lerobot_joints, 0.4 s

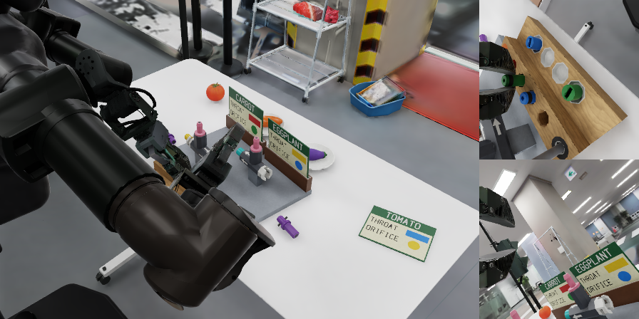R joints 167 -96 -115 -135 -177 -5 50, 397 -178 266, 90 44 7, -21 56 -80, 34. L joints -59 37 -87 -118 -88 -39 -49, 360 -47 71, 40 -41 -82, 72 70 0, 17. Camera -183 -805 890, 53 56 -64, 73 -69 1
{"right_j1.pos": 166.8, "right_j2.pos": -96.4, "right_j3.pos": -115.3, "right_j4.pos": -135.2, "right_j5.pos": -176.9, "right_j6.pos": -5.4, "right_j7.pos": 50.3, "right_grip.pos": 35, "left_j1.pos": -58.8, "left_j2.pos": 36.8, "left_j3.pos": -87.4, "left_j4.pos": -118.0, "left_j5.pos": -87.5, "left_j6.pos": -38.8, "left_j7.pos": -48.8, "left_grip.pos": 18}

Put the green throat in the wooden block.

{"right_j1.pos": 166.8, "right_j2.pos": -96.4, "right_j3.pos": -115.3, "right_j4.pos": -135.2, "right_j5.pos": -176.9, "right_j6.pos": -5.4, "right_j7.pos": 50.3, "right_grip.pos": 36, "left_j1.pos": -58.4, "left_j2.pos": 36.7, "left_j3.pos": -87.7, "left_j4.pos": -117.4, "left_j5.pos": -88.3, "left_j6.pos": -38.5, "left_j7.pos": -48.3, "left_grip.pos": 0}
